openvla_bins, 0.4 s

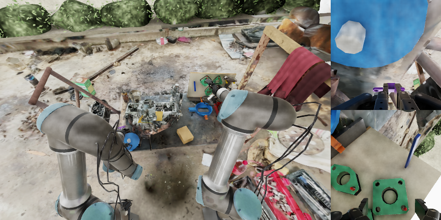R 325 -198 1065, -22 -50 84, -67 -55 -50, 79. L -322 143 1032, -21 -14 97, -96 24 -17, 14. Camera 924, -2 -63 -77

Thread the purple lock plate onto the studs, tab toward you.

128 128 128 128 128 128 228 129 121 111 126 131 131 0
